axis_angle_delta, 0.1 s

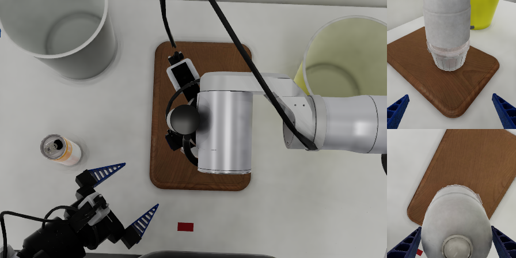R 342 -20 208, 23 14 -96, 49 -87 -1, 81. L 223 100 128, 61 -70 -37, -75 -66 0, 103. Camera 184 -10 1034, 17 0 -99, 3 -100 0

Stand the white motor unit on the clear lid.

right position: -0.1 -0.1 -1.1; rotation: -0.47 0.88 -0.06 0.4; gripper: 6.0
left rotation: -0.96 -0.09 0.27 0.1; gripper: 10.3
